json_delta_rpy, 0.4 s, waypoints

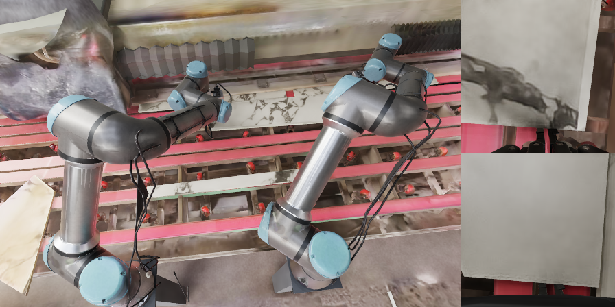R 699 -717 16, -1 0 -100, 100 6 -1, 10. L 648 18 15, -1 0 -100, -100 -8 1, 6. Camera -105 -40 1002, 50 -3 -86, -11 -99 -2

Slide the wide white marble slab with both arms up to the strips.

{"right": {"position": {"x": 5.3, "y": 2.2, "z": -0.6}, "rotation": {"roll": 0.1, "pitch": -0.3, "yaw": 0.3}}, "left": {"position": {"x": 3.1, "y": -0.8, "z": 0.6}, "rotation": {"roll": -0.5, "pitch": -0.4, "yaw": -0.1}, "grip": 0.08}}
